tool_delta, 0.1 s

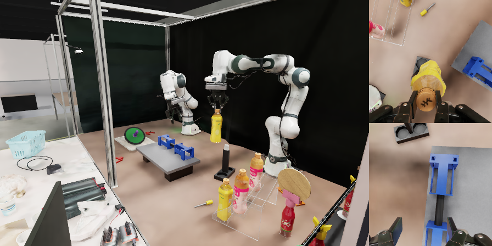R -59 416 1474, 22 97 -7, -74 12 -66, 69. L 206 285 1262, -2 100 -3, -94 -1 35, 30. Camera 755, 0 28 96, 100 0 0

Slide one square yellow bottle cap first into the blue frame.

R507499481503516496505 L484542502501495520470
